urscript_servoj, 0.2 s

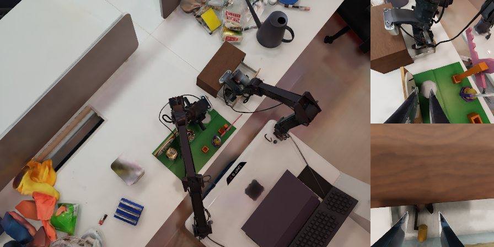R joints 1 83 49 -31 0 0, 323 -302 48, 38 0 -92, 1 -100 1, 45. L joints -37 133 132 -69 43 64, 339 -102 172, -24 -70 -67, -95 32 0, 16. Camera 152 249 1498, 16 -18 -97, -76 -65 0
servoj([0.0257, 1.4507, 0.8519, -0.5402, 0.0044, -0.0016]) # right
rq_move(124) # right
servoj([-0.6504, 2.3143, 2.3063, -1.2044, 0.7551, 1.1171]) # left
rq_move(208) # left

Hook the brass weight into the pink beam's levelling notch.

servoj([0.0086, 1.4887, 0.8433, -0.4977, -0.0256, -0.0566]) # right
rq_move(122) # right
rq_move(207) # left
